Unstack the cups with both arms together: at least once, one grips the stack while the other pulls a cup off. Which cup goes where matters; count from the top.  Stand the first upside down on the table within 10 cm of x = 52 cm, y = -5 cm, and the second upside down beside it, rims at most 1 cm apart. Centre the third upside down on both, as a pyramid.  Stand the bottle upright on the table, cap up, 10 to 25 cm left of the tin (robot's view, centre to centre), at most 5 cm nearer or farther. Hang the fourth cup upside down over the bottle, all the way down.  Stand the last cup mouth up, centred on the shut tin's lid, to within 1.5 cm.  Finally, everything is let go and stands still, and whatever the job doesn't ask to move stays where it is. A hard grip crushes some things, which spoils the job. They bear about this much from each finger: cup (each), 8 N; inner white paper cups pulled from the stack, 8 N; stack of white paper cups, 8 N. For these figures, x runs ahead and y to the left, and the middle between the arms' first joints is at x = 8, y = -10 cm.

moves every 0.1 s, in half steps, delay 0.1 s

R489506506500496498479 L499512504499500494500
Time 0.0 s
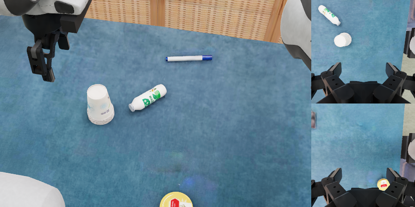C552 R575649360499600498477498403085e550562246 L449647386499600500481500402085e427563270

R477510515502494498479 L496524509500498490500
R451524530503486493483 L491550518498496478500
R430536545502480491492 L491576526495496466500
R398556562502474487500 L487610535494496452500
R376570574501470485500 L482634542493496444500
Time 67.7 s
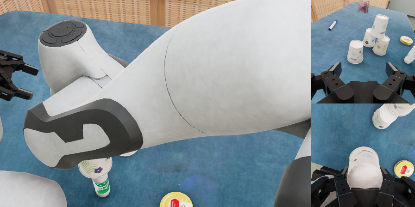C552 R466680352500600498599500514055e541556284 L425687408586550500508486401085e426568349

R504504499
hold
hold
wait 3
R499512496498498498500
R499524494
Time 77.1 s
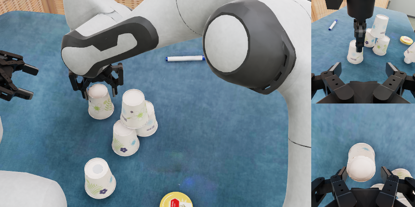C552 R462707414501600494599500515055e539590345 L425687408586550500508486401085e426568349

R486520519506498501500
R486520519506498501500
R486528519506498501500
R487536517
R489538515
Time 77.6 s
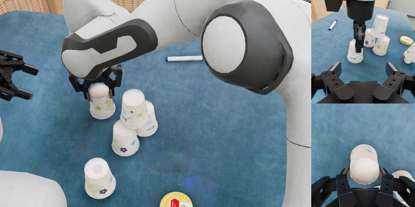C552 R461709415501600495599500516052e539591346 L425687408586550500508486401085e426568349

R491536514
R491526514
R493520514
R493520514
R493520514
R494506509
R497490507
R498468502
R502444500
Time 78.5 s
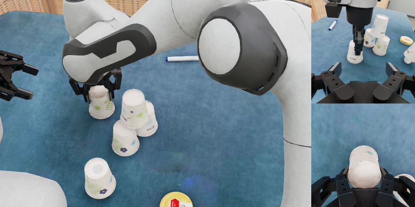C552 R461711415501600496599500517052e538592346 L425687408586550500508486401085e426568349

R504412497
R506386491
R509366486
R512356481
R514380479491502508500 L507490503498498500500
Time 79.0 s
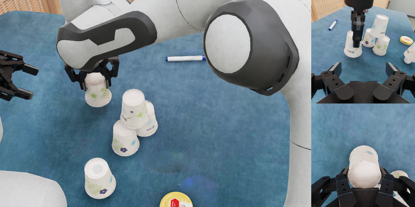C552 R459695417500600499599500516052e540587343 L425687408586550500508486401085e426567349

R514408479487502517500 L513478503494496501500
R516440478478502531500 L528456507488492502500
R520460478471502540500 L543434510480486504500
R518470478466504554500 L564408512473482508500
R510470480463504567500 L576388511467478509500
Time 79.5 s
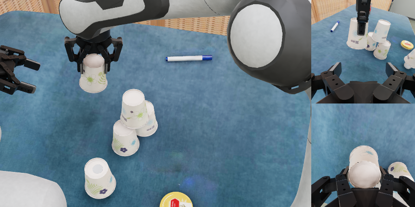C552 R461683416482597488597520512052e549582341 L429681411586551501513480403085e427564342

R502472481460504575500 L584384510467478509500
R497474484459506580500 L585388507469478506500
R491476486458506582500 L580418500473480506500
R487474486456506584500 L573448495476484505500
R483472487456506583500 L559486490482490504500
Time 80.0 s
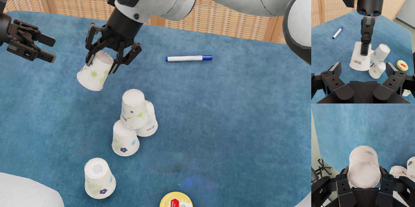C552 R464679415441574468579561498052e567589345 L443662415584554503525466409085e427557325

R485468487457506580500 L551512490488494502500
R485462489461504571500 L539524492492496502500
R487458495466504564500 L534524497494496501500
R489454498475502550500 L527518501494494501500
R494450499481500538500 L523512503496496501500
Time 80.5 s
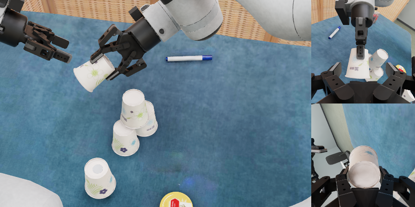C552 R464679414418540459551583478052e580604351 L450665413583556502527463411085e427556321

R495452497489498527500 L515506505496496499500
R495456497494498520500 L511502506496496499500
R495460495497498513500 L507502507496496499500
R495464495496498511500 L507502507
R496466493496498511500 L507502507
